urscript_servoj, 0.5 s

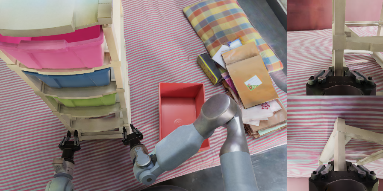R joints -160 -78 86 113 -79 -29 -81, 452 60 122, 81 16 -57, -19 98 0, 27. L joints 88 -47 -30 -113 -40 9 -7, 484 305 132, 92 -16 -35, -17 -99 0, 20. Camera 106 45 1241, 40 -7 -91, -19 -98 0
servoj([-2.7972, -1.3662, 1.4961, 1.9730, -1.3728, -0.4999, -1.4113]) # right
rq_move(189) # right
servoj([1.5325, -0.8174, -0.5241, -1.9787, -0.7009, 0.1490, -0.1206]) # left
rq_move(207) # left

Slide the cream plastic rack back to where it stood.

servoj([-2.8033, -1.3742, 1.4912, 1.9718, -1.3800, -0.5021, -1.4105]) # right
rq_move(127) # right
servoj([1.5298, -0.8120, -0.5293, -1.9714, -0.7034, 0.1454, -0.1052]) # left
rq_move(127) # left
